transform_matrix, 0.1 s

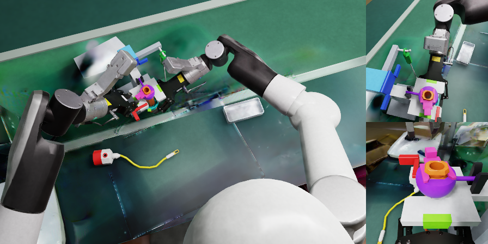R 520 -55 180, 2 93 -36, 100 -2 0, 63. L 504 9 305, 18 -58 -79, -97 -22 -6, 23. Camera 153 50 1059, 28 -17 -95, -52 -86 0
right matrix: 0.008 1.000 0.022 0.520 0.362 -0.024 0.932 -0.055 0.932 0.000 -0.362 0.180; gripper: 0.063
left matrix: 0.143 -0.973 0.181 0.504 -0.780 -0.224 -0.585 0.009 0.610 -0.057 -0.791 0.305; gripper: 0.023

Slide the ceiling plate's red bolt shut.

right matrix: 0.008 1.000 0.022 0.520 0.361 -0.023 0.932 -0.055 0.932 0.000 -0.361 0.180; gripper: 0.069
left matrix: 0.126 -0.948 0.293 0.487 -0.722 -0.290 -0.628 0.024 0.680 -0.132 -0.721 0.296; gripper: 0.022
